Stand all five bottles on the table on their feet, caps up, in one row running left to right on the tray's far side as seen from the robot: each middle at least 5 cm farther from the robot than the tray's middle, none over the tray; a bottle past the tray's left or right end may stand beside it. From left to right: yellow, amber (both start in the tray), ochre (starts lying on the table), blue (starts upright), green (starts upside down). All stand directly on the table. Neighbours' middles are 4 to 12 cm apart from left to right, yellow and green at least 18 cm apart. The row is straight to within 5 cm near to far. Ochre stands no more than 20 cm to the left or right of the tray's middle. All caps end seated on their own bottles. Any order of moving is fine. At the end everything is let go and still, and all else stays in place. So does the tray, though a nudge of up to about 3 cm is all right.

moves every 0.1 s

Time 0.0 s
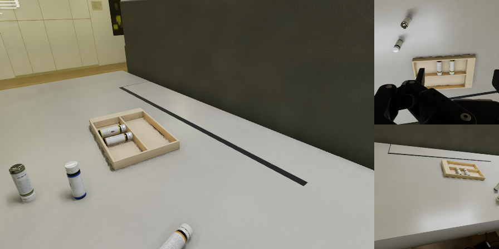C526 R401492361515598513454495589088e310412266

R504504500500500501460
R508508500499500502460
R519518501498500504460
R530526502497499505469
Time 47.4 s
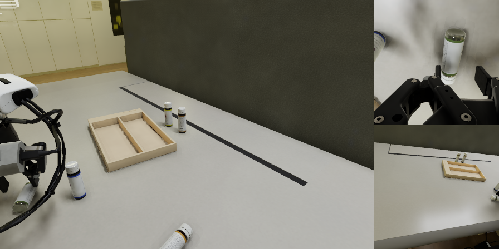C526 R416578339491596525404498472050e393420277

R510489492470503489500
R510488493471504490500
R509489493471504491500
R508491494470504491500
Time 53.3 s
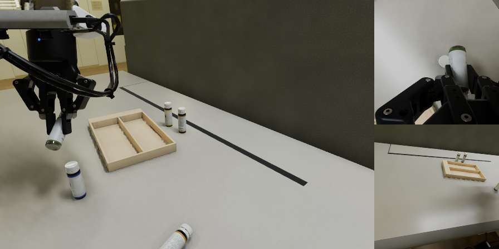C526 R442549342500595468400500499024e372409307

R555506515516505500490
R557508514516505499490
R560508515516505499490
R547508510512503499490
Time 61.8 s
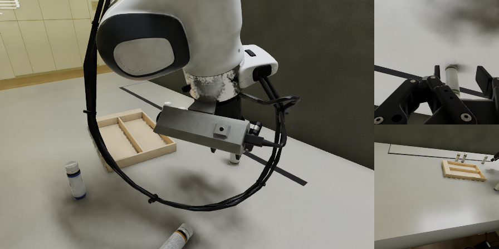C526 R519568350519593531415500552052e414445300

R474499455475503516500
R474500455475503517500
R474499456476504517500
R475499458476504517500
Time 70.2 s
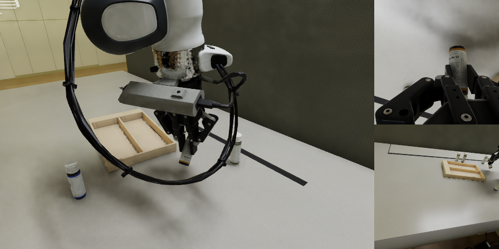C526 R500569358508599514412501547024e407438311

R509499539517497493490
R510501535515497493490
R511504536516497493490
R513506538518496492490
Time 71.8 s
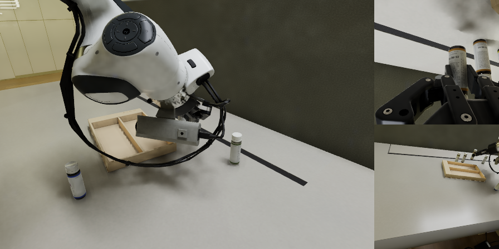C526 R503567392526566570407499536024e422464282

R510528498503500498490
R509525499
R509525498
R509525497
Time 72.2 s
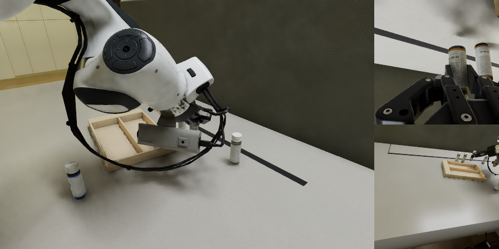C526 R504569393527564572407500535024e423469280

R509524496
R508522495
R508521495
R507520495
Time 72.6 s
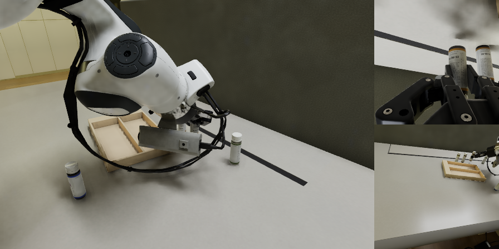C526 R504570393527564572407500536024e424470280

R507519495
R507519495
R506518496
R504515497
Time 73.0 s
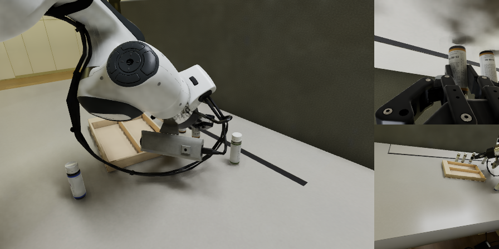C526 R505573392528564572407500536024e424473280

R503510498
R501504500
hold
R499498501
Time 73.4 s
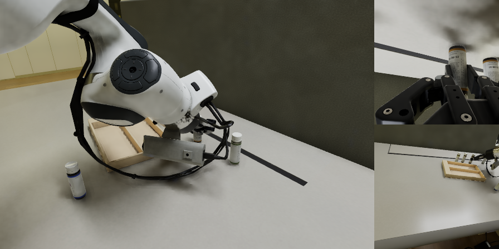C526 R506575392528564572407501536024e424474281

R498498500
R498498498
R498499498
R498499498
R498498498
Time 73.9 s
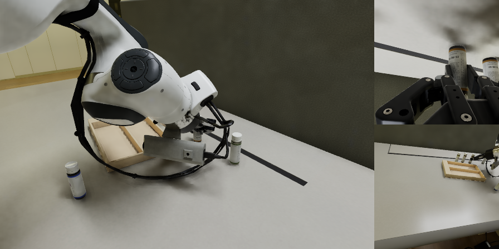C526 R506575392528564572407501536024e424474281

R498498498
R498498499
R498499499
R497500500
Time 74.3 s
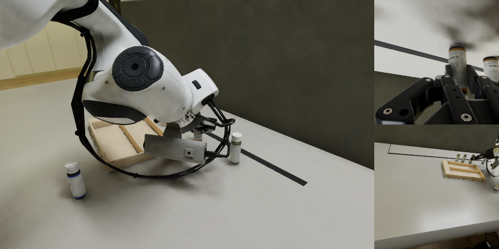C526 R506575392528564571406501535024e424474281

R497500500
R497500500
R498500500
hold
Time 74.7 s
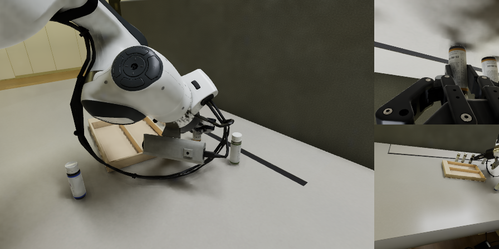C526 R506575392527565571406500535024e424473281

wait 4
R500502500
R500503500
R500503500501501500514
R501502500501501500512
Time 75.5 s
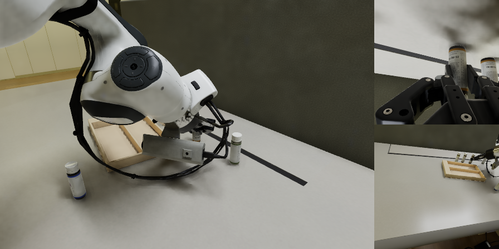C526 R505575392527565571407500536027e424473281

R501501500501501500512
R501501500501501500505
hold
hold
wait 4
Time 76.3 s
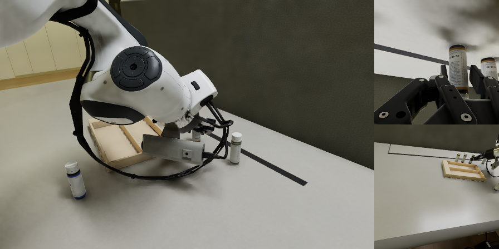C526 R506575392527565571407499536036e424473281

hold
R499496497501500499520
R498490493501500499520
R493477484500500500518
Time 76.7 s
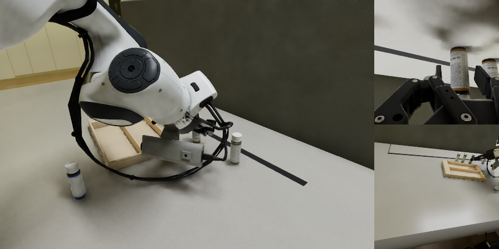C526 R506575391528564571407499537052e424473280

R489466476499500500507
R480465470496501501500
R471467466493503502500
R461476465490505504500
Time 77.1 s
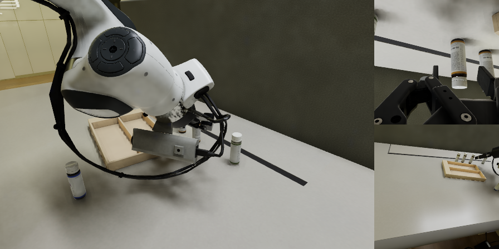C526 R503568383530565570409499540055e422465274

R454483466488506505500
R452489465487507505500
R453491462487507505500
R454491460487507505500
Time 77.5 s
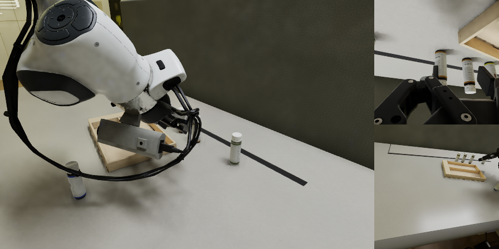C526 R491566376531572562412498547055e417451274

R455491460487507505500
R464490467489505503500
R464489467490505503500
R463489467490506504500
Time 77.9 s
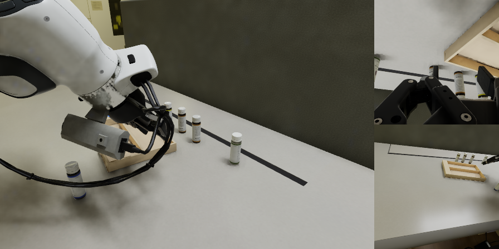C526 R480565367532578554415498553055e412440276

R460490465490506505500
R467490471491505503500
R467489470491505503500
R465489469491506504500
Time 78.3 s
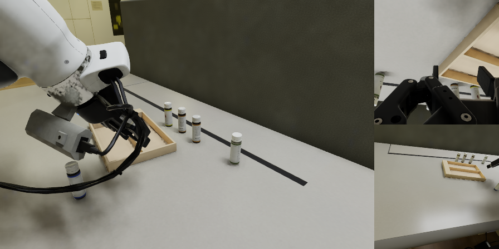C526 R470564359531583546419498558055e406432279

R461489466490506505500
R468489472492505503500
R467488472491505504500
R465488471491506505500
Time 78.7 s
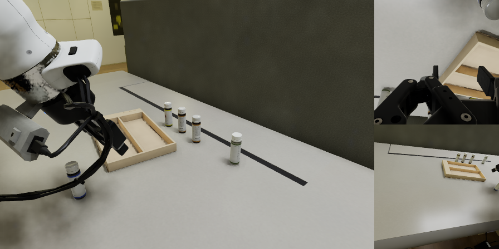C526 R461564351530587538423498564055e399424282

R464488471491507505500
R463488473490507506500
R466488478491506507500
R471487482491505506500
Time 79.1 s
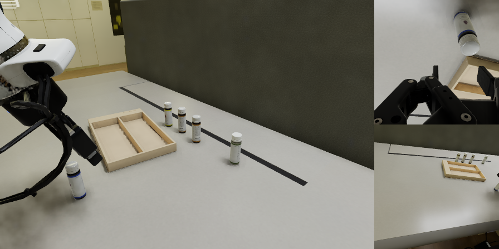C526 R451563343527592530429498570055e391417287

R478487487493504505500
R482488489494504505500
R484489492494504505500
R487491493495503505500
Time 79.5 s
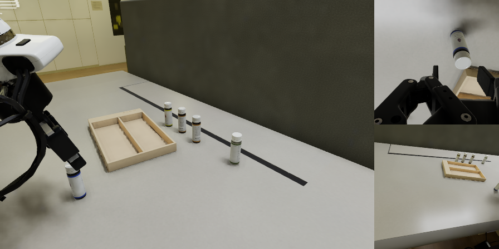C526 R447563338524594523433500574055e383412293

R488490496496502504500
R488490498497502504500
R490491499498501503500
R489492500498501503500
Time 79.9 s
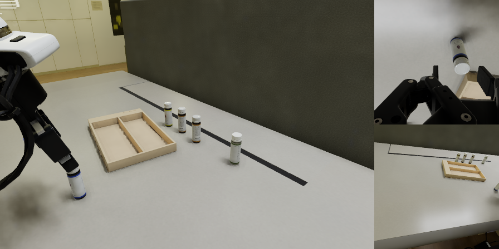C526 R445562336523596519435500576055e378410298

R489492500497502504500
R490493501498501504500
R492492504
R493492505
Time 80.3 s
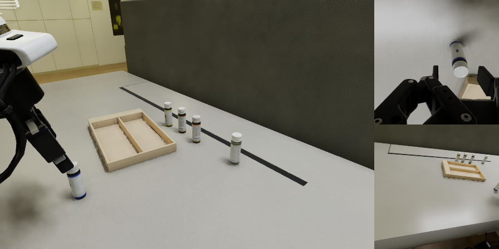C526 R443561335521596516438501578055e375409300

R494494503
R495495503
R496495504
R497496503
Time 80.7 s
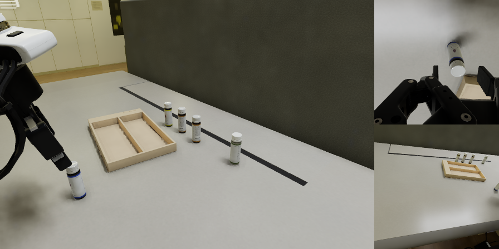C526 R442560336520597517437500577055e374408300

R498498502
hold
hold
hold
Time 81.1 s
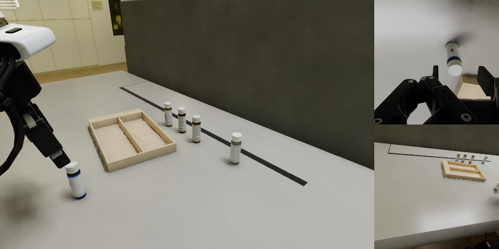C526 R442560336519597517436500577055e373408300

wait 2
R502508501
R503516502
R505527504
R508536506
R511538508
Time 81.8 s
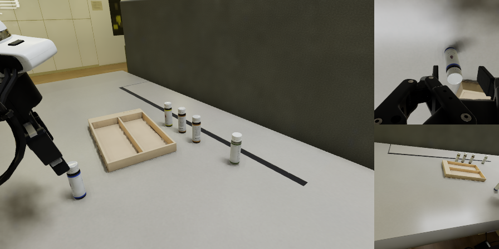C526 R441564336518597516436499577055e377410301

R513537509
R514531509
R513525508
R512518507
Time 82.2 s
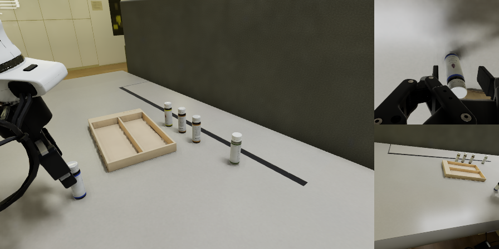C526 R442572337518597516436499577055e386415302

R511513506
R510509505
R509507504
R509506503500500497460
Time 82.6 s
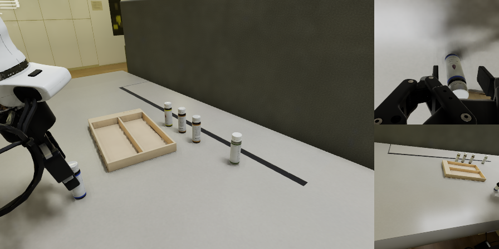C526 R442573338518597517436499577054e388416302

R508506503500500497460
R506506503500500498460
R504505502500500499460
R503503501500500500468
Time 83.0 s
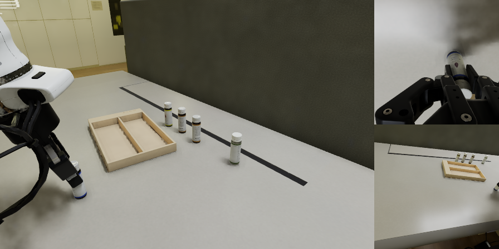C526 R444574339520597517436500577024e390418302

R501501500500499500475
R499501499500499500476
R498501498500499500476
R498501498
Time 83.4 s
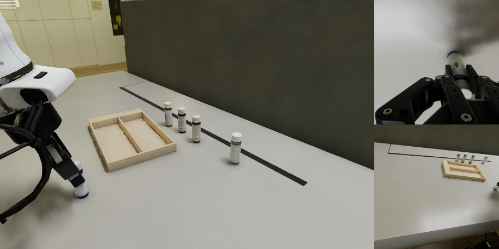C526 R445574339520596517436500577024e390418302

R498501498
R498501499
R498501499
R498495499
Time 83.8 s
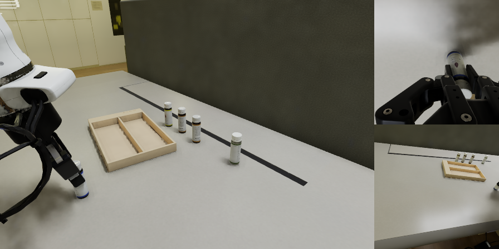C526 R445574339521596517436500577024e390418302

R498488499
R503484502500503501490
R508479505500505501490
R521479512500509501490
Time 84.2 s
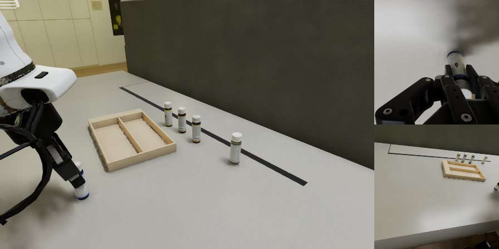C526 R446574338520597516437501578024e390418304

R533479522501513500490
R532481526501512500490
R535483531502513500490
R537486531502514501490
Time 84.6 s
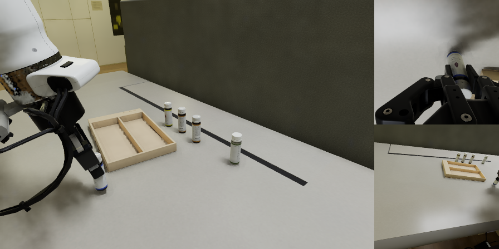C526 R455571342522597513445502583024e387418312

R542489532502515501490
R533492526502511501490
R534494527502511501490
R536495527502512501490
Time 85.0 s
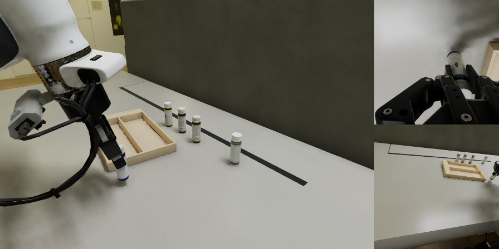C526 R465570348524597511454501589024e386421320

R542494530502514501490
R533493527501511501490
R535494529501511501490
R537494530501512501490
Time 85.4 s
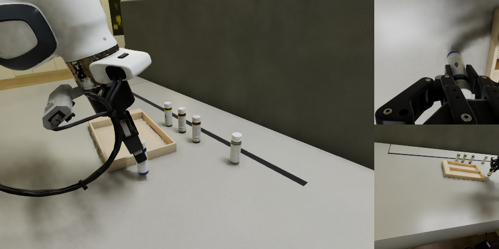C526 R475570353525597509463501593024e387426326

R542493532501513501490
R533493527501510501490
R535493528501511500490
R537493529501512501490
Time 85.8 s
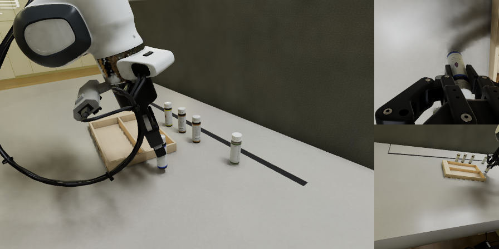C526 R485571358525596506472501596024e389431331

R542492532501513501490
R533492528501510501490
R534492530501511500490
R536493531500512500490
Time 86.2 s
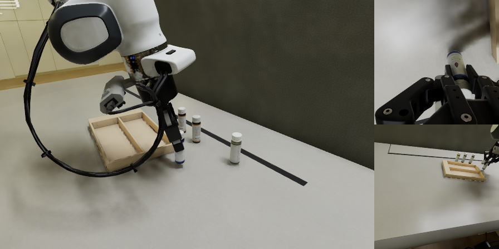C526 R495571363526596505482500598024e392438335

R541492534500514501490
R533491529500510501490
R535491530500511500490
R535491529500512500490
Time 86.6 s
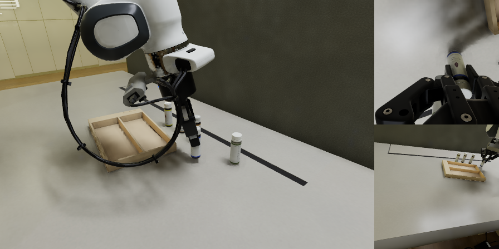C526 R504571369526597502491500600024e394446339

R536490530500513500490
R529490527500510500490
R525492526500510500490
R522493523500510500490
